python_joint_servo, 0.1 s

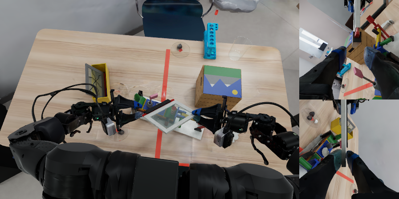R joints 27 69 -65 91 -17 -2 53, 224 -88 224, 15 96 -23, 55 12 83, 6. L joints -24 -52 66 71 11 14 -70, 227 83 201, 16 -99 5, -54 -13 -83, 27. Camera -6 22 863, 38 5 -92, 13 -99 0
right.servo_j([0.464, 1.207, -1.135, 1.595, -0.299, -0.038, 0.922])
right.gripper.move(0.006)
left.servo_j([-0.415, -0.913, 1.155, 1.241, 0.191, 0.236, -1.218])
left.gripper.move(0.027)

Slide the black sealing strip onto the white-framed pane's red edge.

right.gripper.move(0.000)
left.servo_j([-0.409, -0.925, 1.152, 1.228, 0.185, 0.242, -1.235])
left.gripper.move(0.028)
